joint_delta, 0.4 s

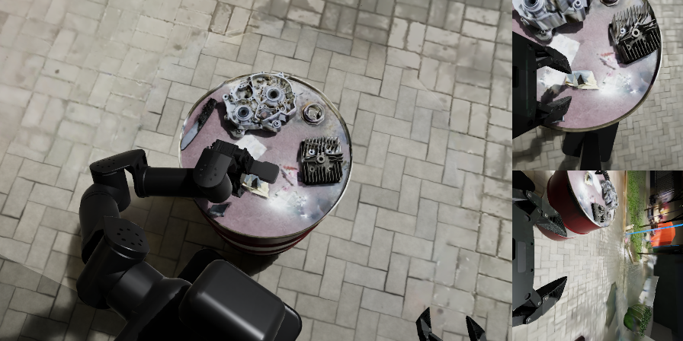R joints 7 -10 -45 -130 26 49 87, 379 -436 209, 75 33 -58, 40 -92 0, 95. L joints -27 45 -51 -122 -37 73 -85, 371 195 57, 4 -16 -99, -97 -26 0, 59. Camera 140 -14 1320, 21 16 -96, 59 -81 0

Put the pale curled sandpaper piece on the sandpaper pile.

L530600524471589222509501
